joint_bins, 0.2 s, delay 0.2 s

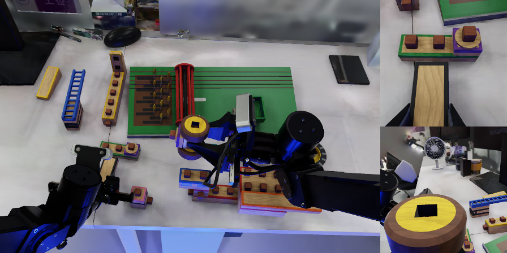R joints 20 107 49 65 -67 10, 332 -8 192, 4 100 5, 99 -4 -9, 31. L joints -31 80 22 19 -20 -18, 313 179 33, 78 -9 -62, -9 -100 4, 31. Camera -1 -2 701, 57 1 -82, 8 -100 4

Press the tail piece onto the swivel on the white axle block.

128 128 128 128 128 128 0 129 129 134 142 145 94 0
